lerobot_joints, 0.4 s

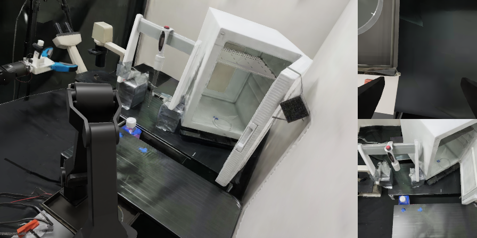R joints -123 102 48 -51 -17 -129, -75 -204 -16, 37 4 -93, 7 -100 -1, 84. Camera -313 -328 616, 79 29 -54, 50 -82 28
{"j1.pos": -123.4, "j2.pos": 102.0, "j3.pos": 48.4, "j4.pos": -50.9, "j5.pos": -16.9, "j6.pos": -129.2, "grip.pos": 98}

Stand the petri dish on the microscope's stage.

{"j1.pos": -118.8, "j2.pos": 98.4, "j3.pos": 44.2, "j4.pos": -48.3, "j5.pos": -18.0, "j6.pos": -124.1, "grip.pos": 100}
